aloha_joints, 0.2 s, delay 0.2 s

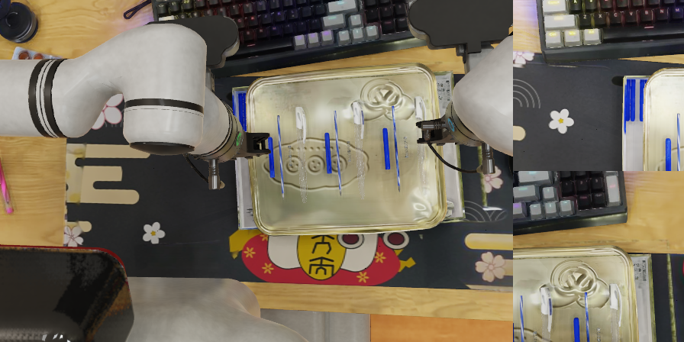R joints 26 53 -112 -113 -95 -88 219, 242 -326 118, 0 0 -100, 5 -100 0, 15. L joints -101 -109 132 72 -85 -91 -95, 228 -71 118, 0 0 -100, 6 -100 0, 14. Camera 145 -202 862, 8 15 -99, 0 -99 -15
[-1.770, -1.895, 2.299, 1.250, -1.483, -1.591, -1.663, 0.23, 0.449, 0.918, -1.946, -1.966, -1.656, -1.541, 3.829, 0.24]

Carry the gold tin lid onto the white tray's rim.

done
